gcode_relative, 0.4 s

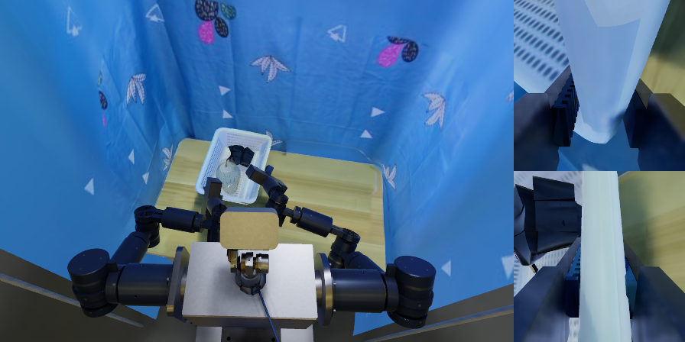R 551 -8 119, 74 24 -63, -19 -82 -54, 16. L 442 216 123, 65 36 -67, -75 18 -63, 21. Camera -171 -23 1284, 53 2 -85, 3 -100 -1

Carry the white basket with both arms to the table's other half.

T1 G91 G1 X10.8 Y18.4 Z-3.6 A-0.2 B0.0 C3.3 S0.0
T2 G91 G1 X-3.3 Y11.1 Z-4.2 A-0.2 B-0.1 C3.3 S0.0
